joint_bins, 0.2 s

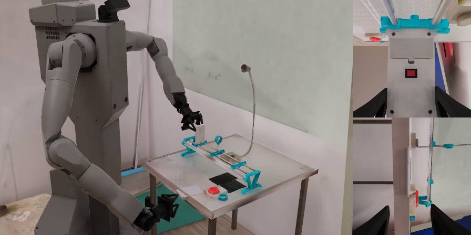R joints -13 -38 47 57 88 40 -59, 491 -188 4, 33 94 -1, 1 1 100, 48. L joints 30 80 -77 -116 -119 7 9, 459 261 180, 71 -51 -49, 58 81 0, 55. Camera 994 -1602 950, -31 89 -34, 94 33 0

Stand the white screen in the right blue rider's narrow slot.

128 128 128 128 128 128 128 138 128 128 128 128 128 128 128 127
